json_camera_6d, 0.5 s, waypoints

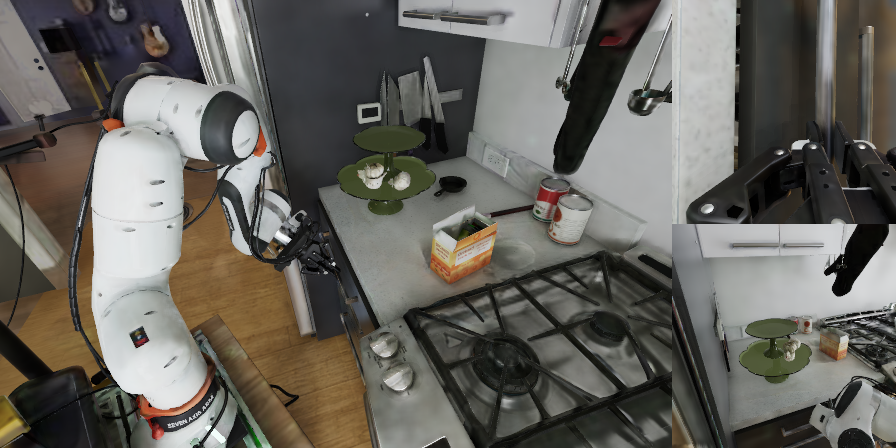R -3 144 1002, 77 60 21, -64 72 27, 15. Camera 613, -10 -81 -58
{"arm": {"position": [-0.003, 0.144, 1.002], "rotation": [-0.008, 0.346, -0.938, -0.636, 0.722, 0.272], "gripper": 0.015}}

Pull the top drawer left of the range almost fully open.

{"arm": {"position": [-0.083, 0.162, 0.991], "rotation": [0.007, 0.357, -0.934, -0.650, 0.712, 0.267], "gripper": 0.000}}
